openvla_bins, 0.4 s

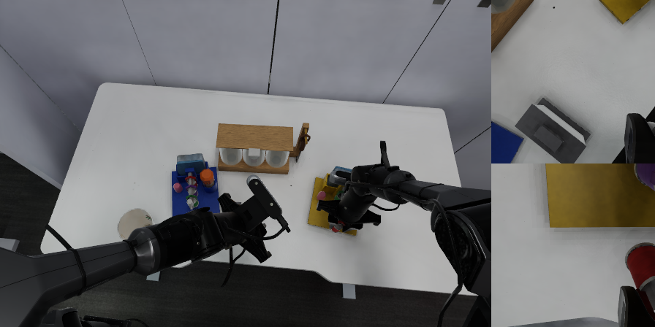R 239 156 775, -4 57 82, 96 24 -12, 27. L 26 125 634, 41 11 90, 57 75 -35, 13. Camera 858, 0 -42 -91

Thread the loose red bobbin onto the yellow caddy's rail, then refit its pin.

129 122 131 128 128 128 50 128 128 128 128 128 128 15
